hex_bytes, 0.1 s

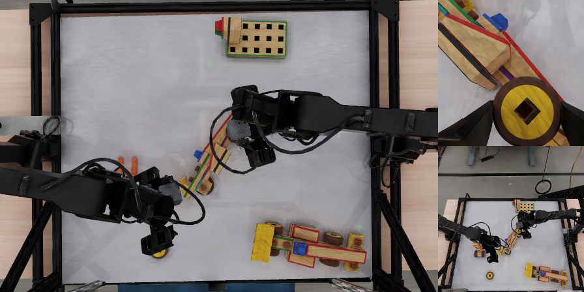R 43 759 38, -48 87 -13, -26 1 97, 51. L -114 719 -163, 39 81 -44, -27 56 79, 72. Camera 858, 0 100 0, 100 0 0

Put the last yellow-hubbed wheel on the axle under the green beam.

800800800809804814DE988C7B58667EF844A4B1B7
